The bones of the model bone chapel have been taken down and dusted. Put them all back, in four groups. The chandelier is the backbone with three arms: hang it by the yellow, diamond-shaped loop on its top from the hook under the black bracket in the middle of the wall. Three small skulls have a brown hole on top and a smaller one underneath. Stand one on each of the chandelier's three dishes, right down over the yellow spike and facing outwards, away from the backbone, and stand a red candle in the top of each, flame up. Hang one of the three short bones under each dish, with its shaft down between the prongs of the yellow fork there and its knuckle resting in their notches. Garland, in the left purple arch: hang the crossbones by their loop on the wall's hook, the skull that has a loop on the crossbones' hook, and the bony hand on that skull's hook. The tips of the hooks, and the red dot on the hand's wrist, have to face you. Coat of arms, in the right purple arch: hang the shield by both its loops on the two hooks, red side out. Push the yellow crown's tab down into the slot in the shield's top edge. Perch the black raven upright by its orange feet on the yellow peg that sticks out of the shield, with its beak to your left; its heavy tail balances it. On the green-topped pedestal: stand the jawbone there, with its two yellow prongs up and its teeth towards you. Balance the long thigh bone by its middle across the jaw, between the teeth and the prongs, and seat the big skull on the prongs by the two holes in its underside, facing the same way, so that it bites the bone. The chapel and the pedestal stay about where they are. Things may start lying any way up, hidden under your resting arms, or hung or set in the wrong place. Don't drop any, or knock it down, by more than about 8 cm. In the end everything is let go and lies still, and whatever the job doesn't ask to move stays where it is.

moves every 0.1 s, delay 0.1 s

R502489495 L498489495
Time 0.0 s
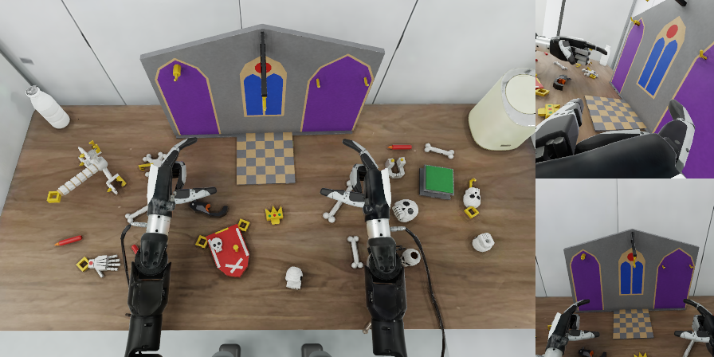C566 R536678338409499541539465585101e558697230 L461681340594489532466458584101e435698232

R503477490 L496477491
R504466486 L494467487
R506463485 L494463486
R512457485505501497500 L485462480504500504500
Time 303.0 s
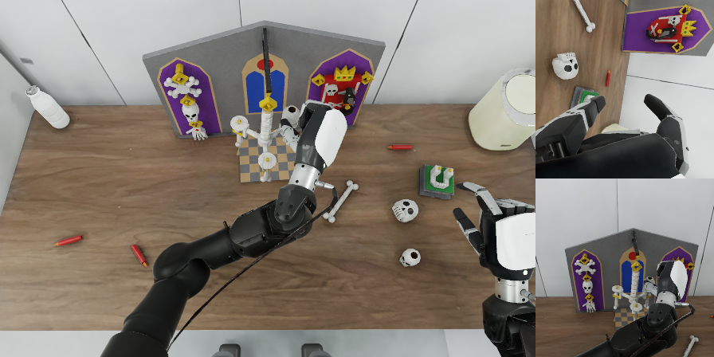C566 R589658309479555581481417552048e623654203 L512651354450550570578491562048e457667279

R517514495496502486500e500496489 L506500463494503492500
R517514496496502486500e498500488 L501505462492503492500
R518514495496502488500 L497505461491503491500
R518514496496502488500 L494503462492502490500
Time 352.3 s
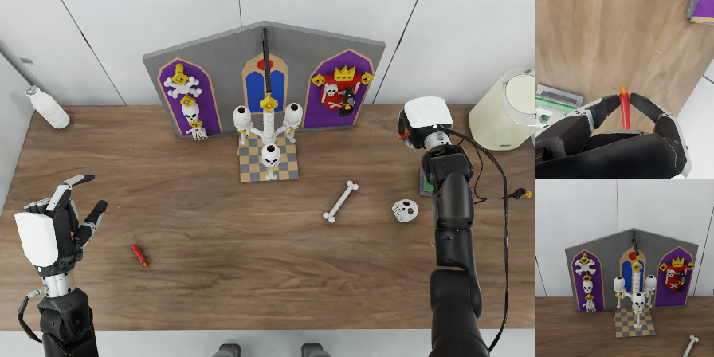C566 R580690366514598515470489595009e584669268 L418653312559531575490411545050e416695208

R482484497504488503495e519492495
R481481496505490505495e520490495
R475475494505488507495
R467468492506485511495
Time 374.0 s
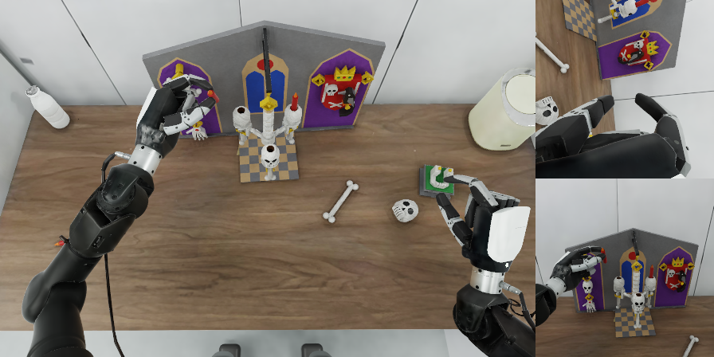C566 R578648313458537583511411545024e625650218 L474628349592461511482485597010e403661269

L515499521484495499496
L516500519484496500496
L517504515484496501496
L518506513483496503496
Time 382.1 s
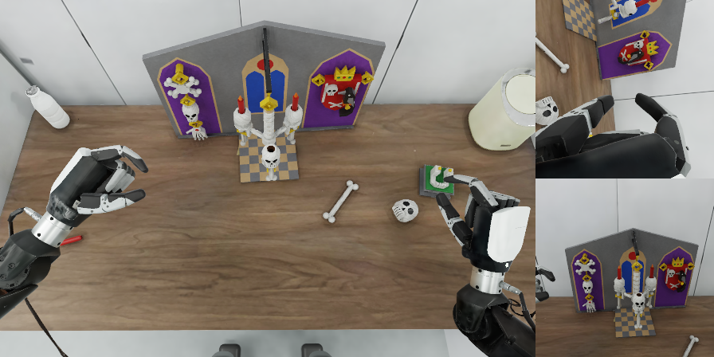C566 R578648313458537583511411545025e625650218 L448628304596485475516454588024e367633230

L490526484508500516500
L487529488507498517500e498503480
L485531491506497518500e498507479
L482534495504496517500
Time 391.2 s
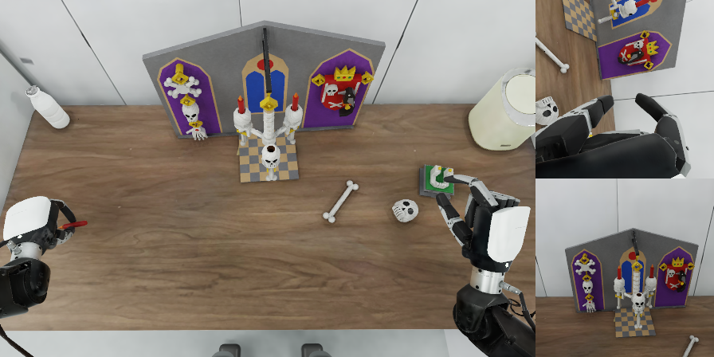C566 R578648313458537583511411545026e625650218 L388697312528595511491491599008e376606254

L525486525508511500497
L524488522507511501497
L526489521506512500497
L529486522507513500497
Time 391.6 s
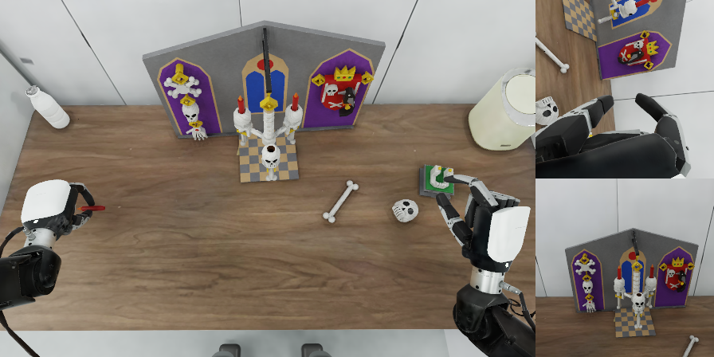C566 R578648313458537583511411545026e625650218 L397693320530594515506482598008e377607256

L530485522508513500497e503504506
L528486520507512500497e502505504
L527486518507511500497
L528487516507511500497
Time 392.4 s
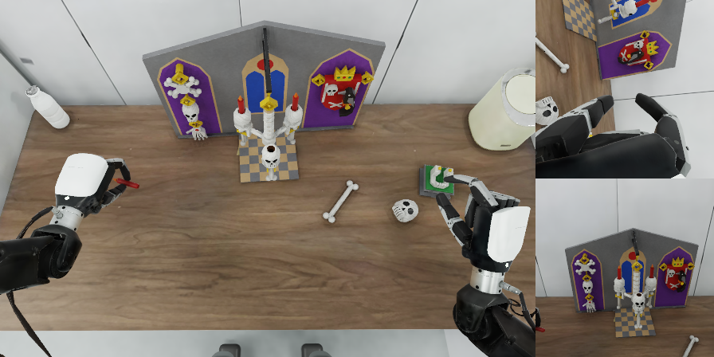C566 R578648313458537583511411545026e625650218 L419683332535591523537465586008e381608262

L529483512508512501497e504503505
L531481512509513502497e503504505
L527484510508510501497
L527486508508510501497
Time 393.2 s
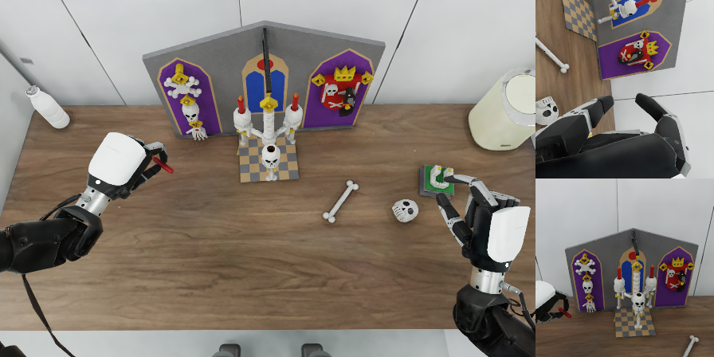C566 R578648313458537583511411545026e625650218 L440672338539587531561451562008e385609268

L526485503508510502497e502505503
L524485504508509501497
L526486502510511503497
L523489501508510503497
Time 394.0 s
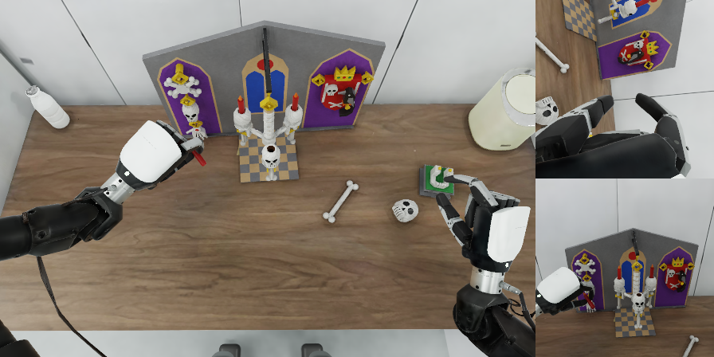C566 R578648313458537583511411545026e625650218 L461659338544580540578444526008e389611273

L525486498512510505497
L532483497515513506497e507506507
L533480497516513505497e506508506
L529480499516510504497
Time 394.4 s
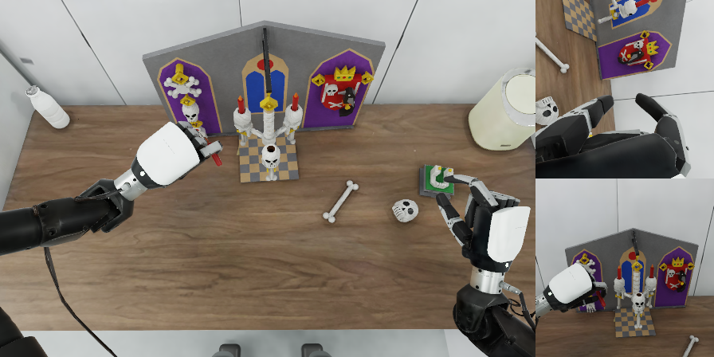C566 R578648313458537583511411545026e625650218 L472653337546575548584447503008e392612275

L526485498516509505497
L526485497517509506497
L526483497517509506497e506507506
L524483498518509507498e504510504
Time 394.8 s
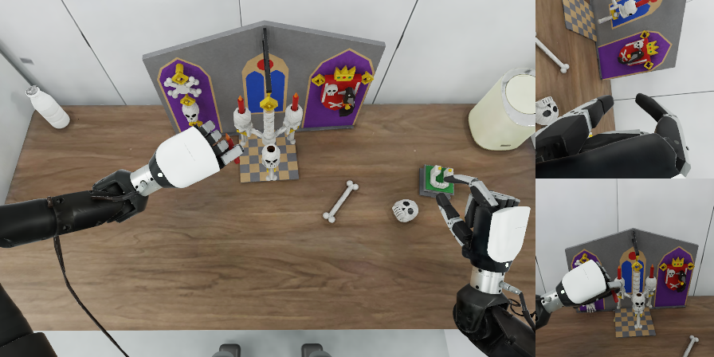C566 R578648313458537583511411545026e625650218 L482648334547567558588456480008e395614278

L521484501517506505498
L518487503517504505498
L519487502518504506498
L518485504519504507498e507507506
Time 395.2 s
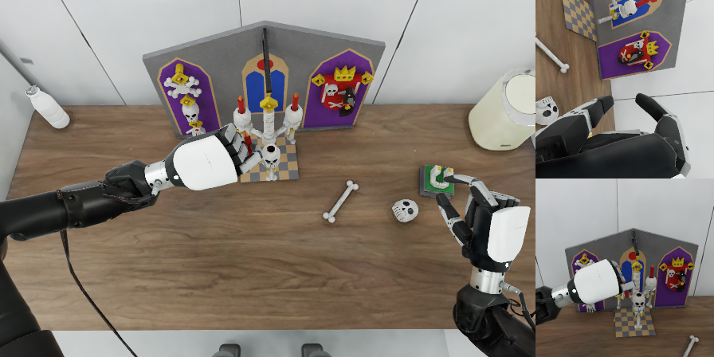C566 R578648313458537583511411545026e625650218 L490644333547555569588470463008e398616280

L517484506519503506498e506509505
L514484509519500505498
L512488510519499505498
L511494510517499505498
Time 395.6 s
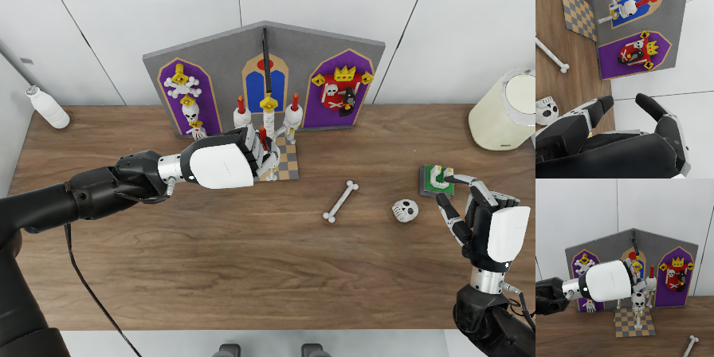C566 R578648313458537583511411545026e625650218 L496638335546539580588490454008e401618282

L509497512516498504498
L504505509509497502498e502523501
L501509505502498500498
L498511503
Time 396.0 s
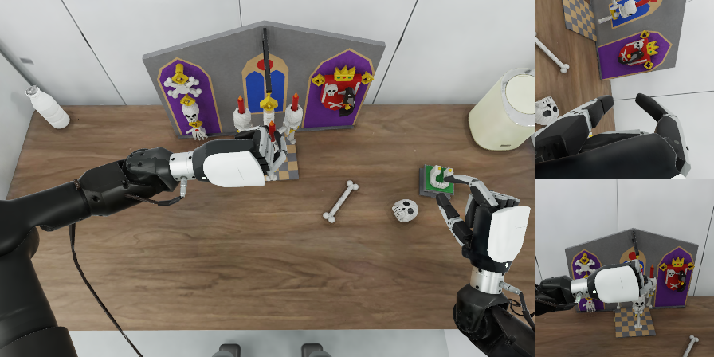C566 R578648313458537583511411545026e625650218 L498638337544528586589499455008e402623283

L498510502
L499509502e498522496
L500508501e498526495
L498509502
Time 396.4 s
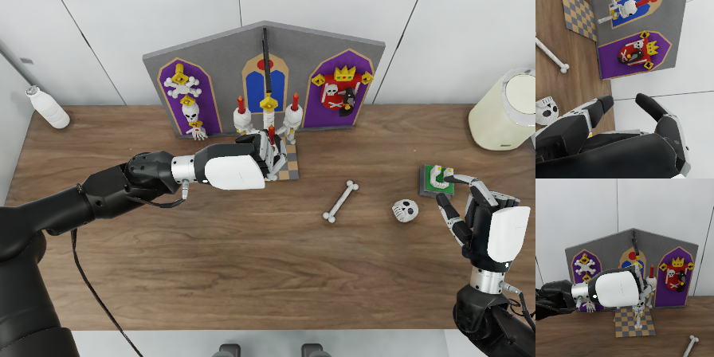C566 R578648313458537583511411545026e625650218 L499641337544528585589500454008e402628282

L498507503
L499504502
hold
hold
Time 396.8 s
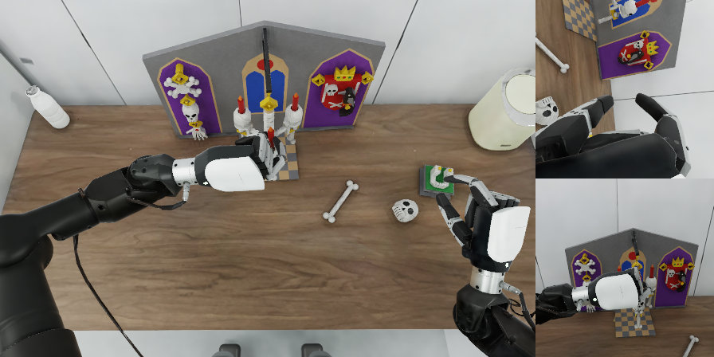C566 R578648313458537583511411545026e625650218 L498643337543529586589499455008e402632282

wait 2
L500503500502500500498
L500506499503500501498
L500506499
L500503500e500514496
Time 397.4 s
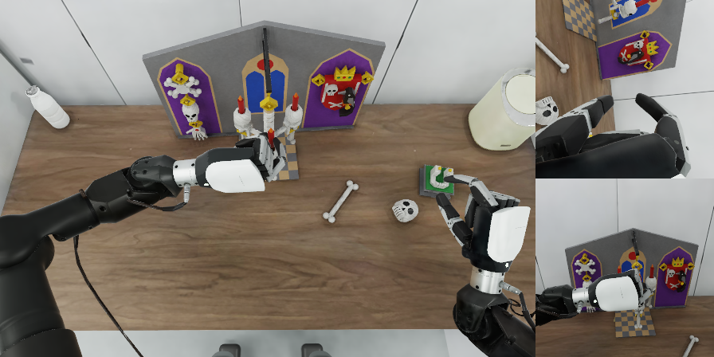C566 R578648313458537583511411545026e625650218 L498644337543527586589501455008e402634281

Le500513497
hold
hold
hold
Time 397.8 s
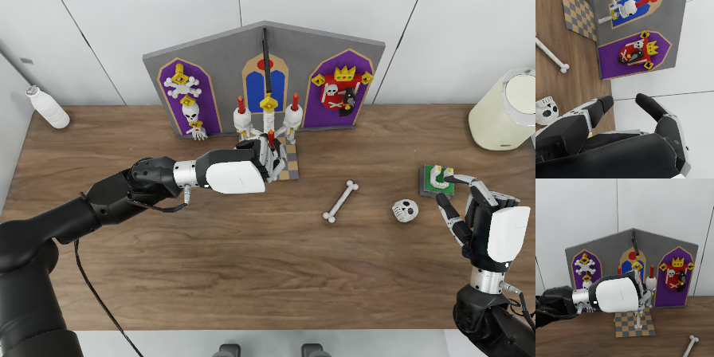C566 R578648313458537583511411545026e625650218 L498644337543526586589501455008e402636281

hold
L500503500
L500507500
L500510500500500501498
L500508499e501520495
L500507499e502524493
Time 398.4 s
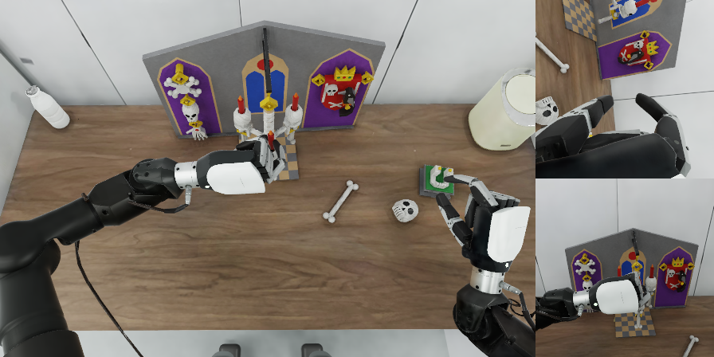C566 R578648313458537583511411545026e625650218 L498647337542526587589503455008e402639280

L499507500500500498498
L499508501
L500507500
Le501508498
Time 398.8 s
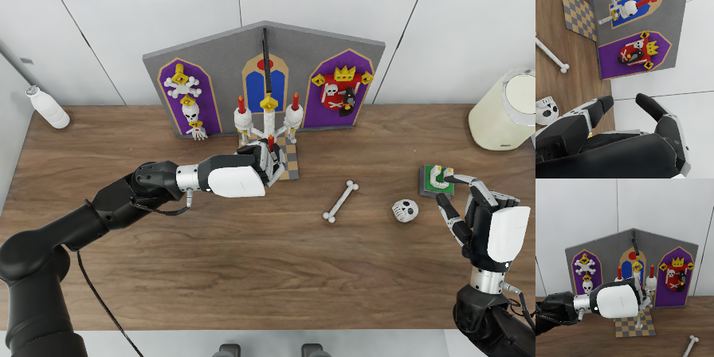C566 R578648313458537583511411545026e625650218 L498650337543526587589502455008e403644279

Le501506498
hold
hold
hold
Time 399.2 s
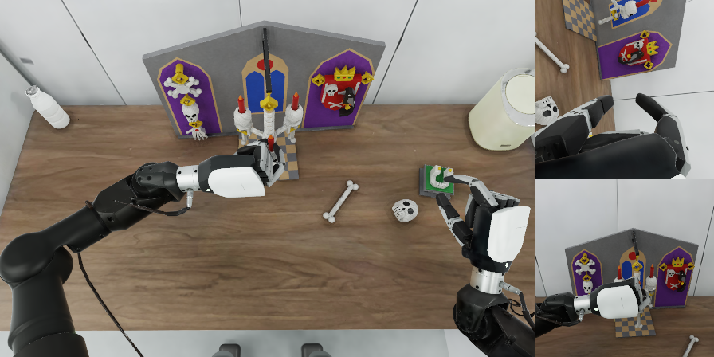C566 R578648313458537583511411545026e626650219 L498649337543526587589502455008e403646278

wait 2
R497507503497498496500 L500500500501500501530
R493515507493495491500 L500500500501500501530
R489519511491492488500 L497494492500500500518
R486519513490491486500e502495507 L495488484500500500505e488504490
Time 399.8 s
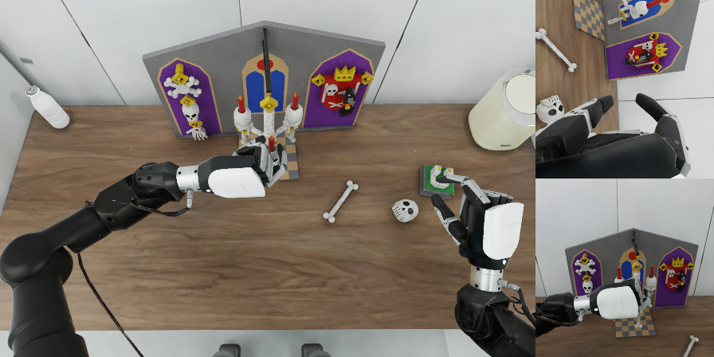C566 R575653314457547577501415552026e626648220 L499649337543526587589502455024e402646277

R485520514490491486500e500496509 L492482476e483503486
R487520513490491488500 L488480475500499498500
R486520514490491487500 L479486479496498492500
R485520514489490486500 L472492484492497486500
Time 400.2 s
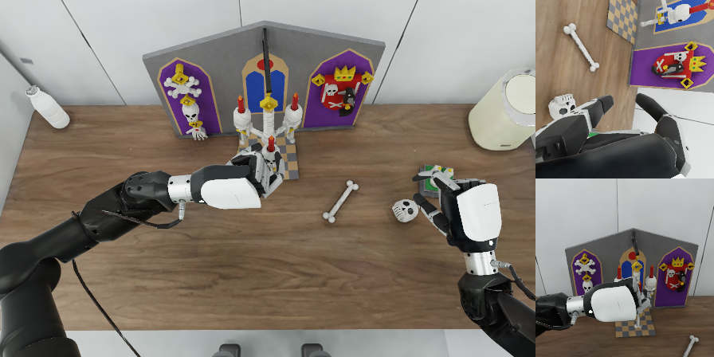C566 R569662319458565563480426564026e627645225 L495642327545525586589498454024e397648272

R484520514490490487500 L466501490490495484500
R484519515490490487500e496499521 L465506493489495484500e487532466
R484520515490490486500e494502522 L467508493489495483500e491535465
R484519515490490487500 L467508493488495482500
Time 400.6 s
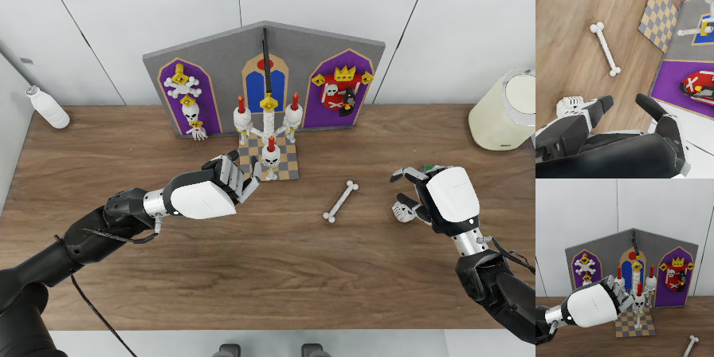C566 R563673323464582544458444571026e626643233 L483642325545527585588473462024e391655262

R484518517491490488500 L468510493487495483500
R484518517491490487500 L469510493488495484500e496528465
R484519517490491486500 L468509493488495485500e499529463
R484518517490491486500 L467509493487495483500
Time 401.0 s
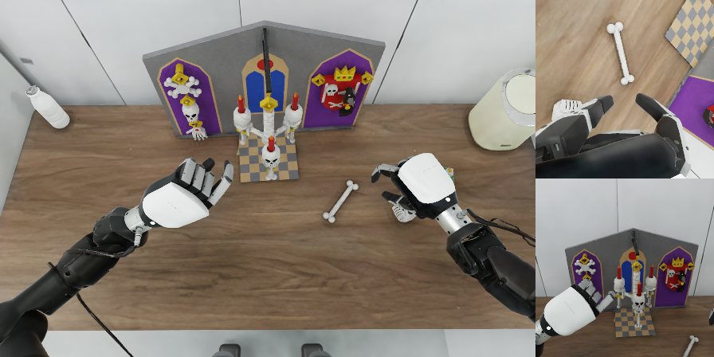C566 R557682328475593527441463572026e622643243 L471645323546531583581448474024e389664250

R484517518491490487500 L470508492488495483500
R484517518491490487500e480501536 L471508492488495484500
R485517517491491487500e478501536 L470507492489495484500e503521466
R484517516491491488500 L470506492489495484500e506522465
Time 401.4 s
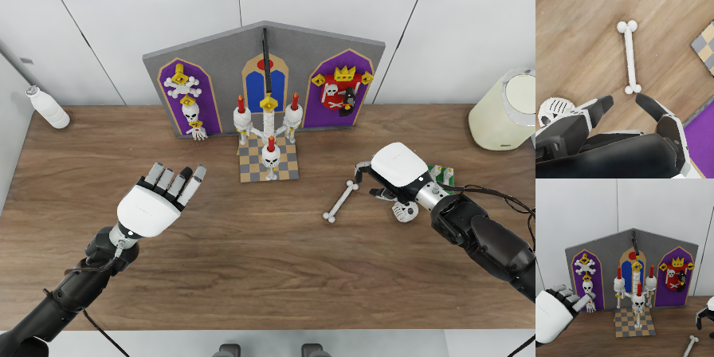C566 R552690332489599510427485567026e617642255 L460647321549534581569428488024e388671239

R486514513492492490500 L468506493488494483500
R488511512494494492500 L468506493489494483500
R493504508497497495500 L468506493489494484500
R497500505 L468506492489494484500e507514469
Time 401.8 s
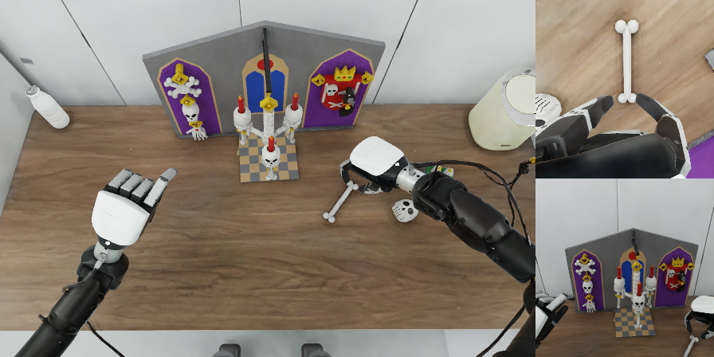C566 R548695336499600500421499562026e611642264 L448649319552534579550413504024e390677228

R499499502 L468504492490495484500e509514469
L467505492490494482500
L466505492489494483500
L467505492489494484500
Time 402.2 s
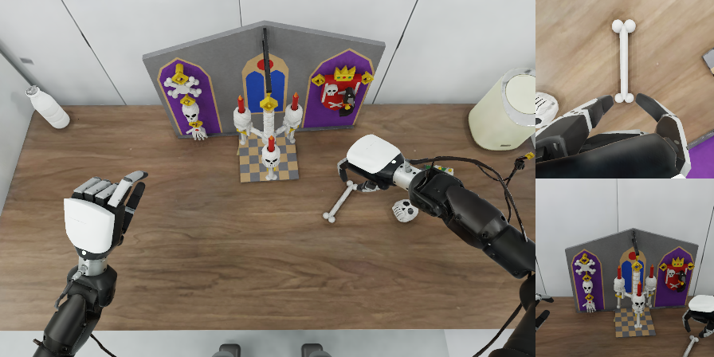C566 R547695336500600500421500562026e610642265 L436650316555532578527406520024e392681218

L469504493490494485500e507507475
L473504493491495487500e510508479
L480503494493497490500
L485503495494498492500
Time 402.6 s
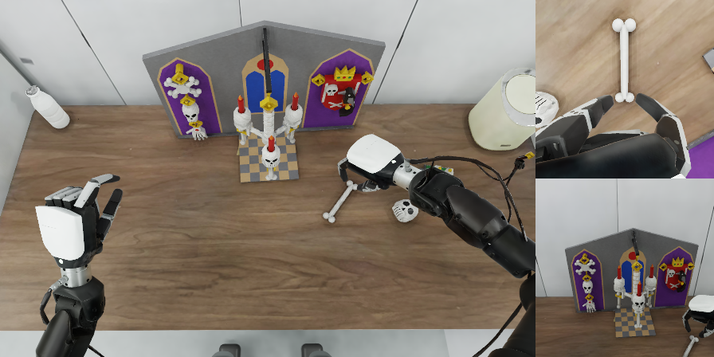C566 R548695336500600500421500562026e610642265 L425651314555531577508406532025e394682210

L487503496494498492500
L489503496495498493500e509507490
L491502497496499495500e511508492
L493501497497499495500
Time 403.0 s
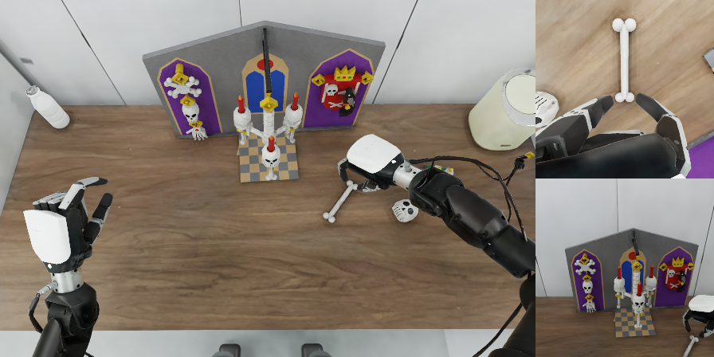C566 R548695336500600500421500562026e610642265 L421652313557531576499408539025e395683207

L493501498497499495500
L494501498496499495500
Re501494502 L493502498495499495500
Re501494502 L495501498497500496500e509506496
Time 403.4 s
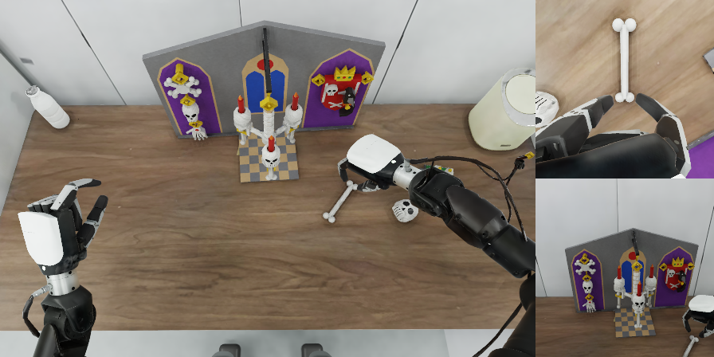C566 R547696336501600500421500561026e610641266 L419653312558531575492410543025e397685205

L497501498e509507497
R501498502
hold
hold
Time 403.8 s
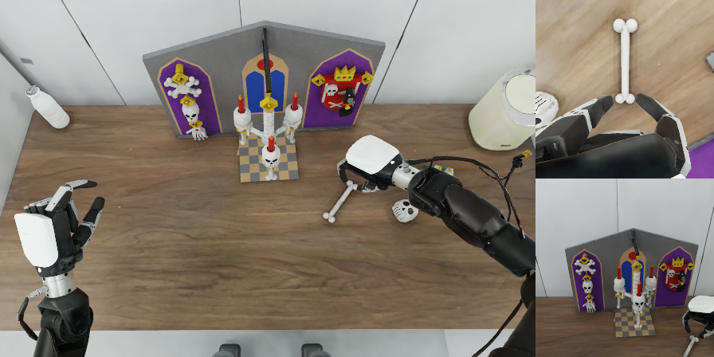C566 R547695336501600500421500561026e610640266 L418653312559530575490410543025e399686204

hold
hold
hold
hold
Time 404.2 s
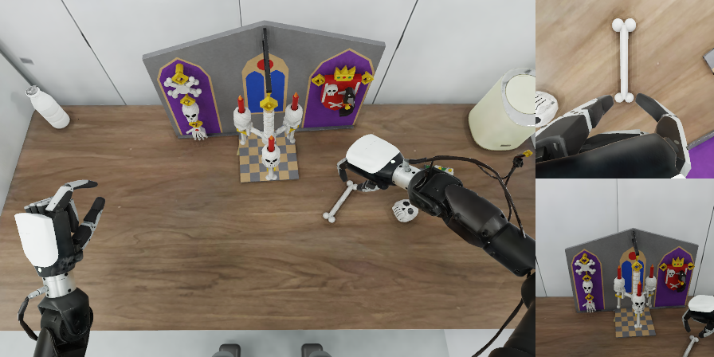C566 R547695336501600500421500561026e609641266 L418653312559530575490411544025e399686204

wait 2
R501510499
R501519499
R501520498
R499521495
R498518497
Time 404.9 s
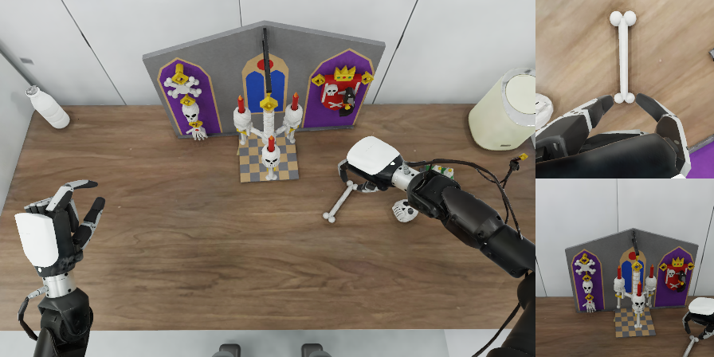C566 R548700337500600501422499562026e609643266 L418653312559531575490411544025e399686204

R498516498
R498514497
R498512497
R498511497
